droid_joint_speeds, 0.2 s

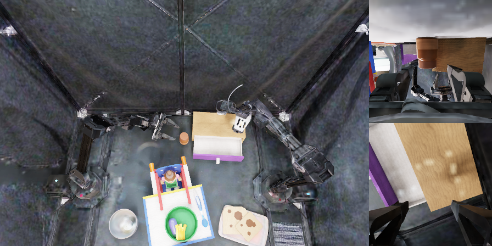R joints -56 -8 15 3 76 -34, 275 -276 193, 6 10 -99, 92 -40 1, 60. L joints 58 39 16 -99 72 146, 286 38 63, -27 -95 -15, 96 -28 1, 64. Camera -231 -23 1260, 43 1 -90, 2 -100 0

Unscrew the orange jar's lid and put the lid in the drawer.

[0.59, 0.01, -0.26, -0.06, -0.01, 1.15, 0.02, -0.01, 0.05, -0.10, 0.15, 0.11, -0.06, 0.01]
